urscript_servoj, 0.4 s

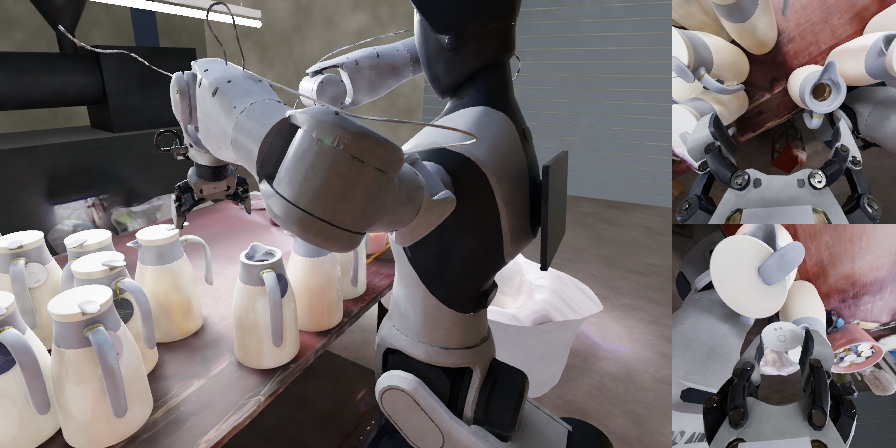R joints -107 106 132 -89 82 -16 71, 303 43 294, 0 0 -100, 89 -45 0, 46. L joints 51 19 -69 -121 -28 -8 -75, 332 350 327, 36 -21 -91, -49 -87 0, 126. Camera -258 822 596, 52 -77 -36, -83 -56 0
servoj([-1.8682, 1.8424, 2.2958, -1.5587, 1.4283, -0.2871, 1.2391]) # right
rq_move(161) # right
servoj([0.8833, 0.3330, -1.2126, -2.1100, -0.4817, -0.1322, -1.3025]) # left
rq_move(1) # left

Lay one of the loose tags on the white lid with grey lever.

servoj([-1.9756, 1.9126, 2.4443, -1.4632, 1.3802, -0.1543, 1.2389]) # right
rq_move(170) # right
